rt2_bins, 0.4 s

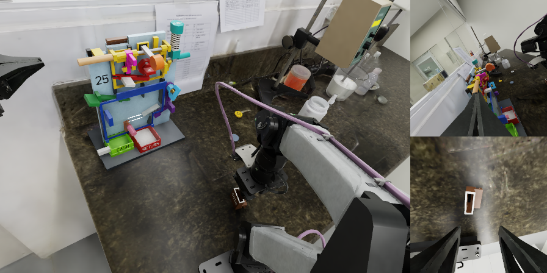R 129 -316 98, -1 -13 -99, 0 -99 13, 52. L 363 76 343, 23 -96 14, -83 -27 -48, 0. Camera -34 6 597, 54 -41 -74, -41 -89 20

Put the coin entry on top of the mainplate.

0 124 135 119 142 137 117 107 128 128 128 128 128 128 255
